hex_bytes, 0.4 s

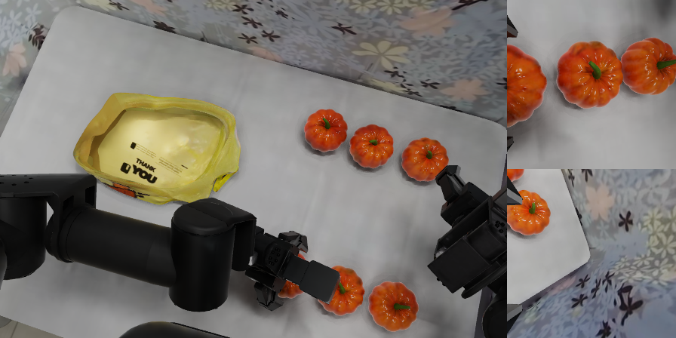R 365 676 144, 47 71 52, 74 0 -67, 95. L 68 809 14, 37 91 -19, -45 -1 -89, 96. Camera 850, 0 97 26, 100 0 0

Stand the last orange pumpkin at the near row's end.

80080080080080080019D8C17F754581E81A7CE18B
